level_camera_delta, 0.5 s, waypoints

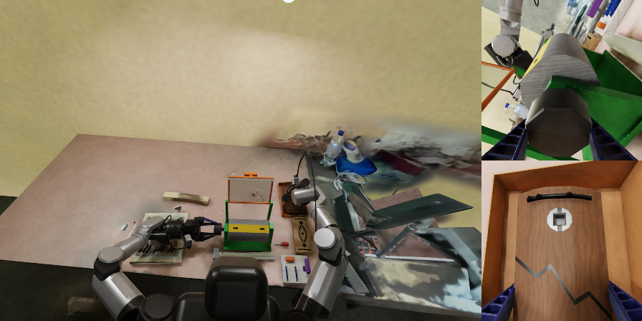R 321 1047 726, 0 82 57, 100 0 1, 84. L -85 972 497, 100 -1 -1, 0 89 -45, 54. Camera 1077, 2 71 70, 100 -3 0

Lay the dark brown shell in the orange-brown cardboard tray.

R503508500500500500476 L500500500500500500475
